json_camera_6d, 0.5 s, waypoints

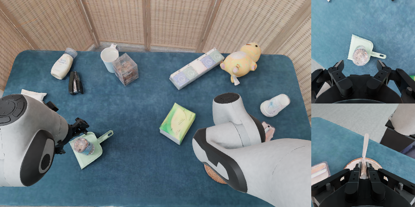R 290 241 732, 28 79 55, -87 44 -19, 12. L -279 130 671, -1 37 93, 71 -65 26, 84. Camera 838, 1 -37 -93
{"right": {"position": [0.290, 0.241, 0.732], "rotation": [0.397, 0.429, -0.812, -0.875, 0.444, -0.193], "gripper": 0.012}, "left": {"position": [-0.279, 0.130, 0.671], "rotation": [-0.701, -0.666, 0.255, 0.713, -0.650, 0.262], "gripper": 0.084}}

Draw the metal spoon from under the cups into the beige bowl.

{"right": {"position": [0.290, 0.239, 0.730], "rotation": [0.395, 0.430, -0.812, -0.876, 0.442, -0.192], "gripper": 0.024}, "left": {"position": [-0.255, 0.118, 0.676], "rotation": [-0.713, -0.635, 0.297, 0.701, -0.664, 0.261], "gripper": 0.078}}
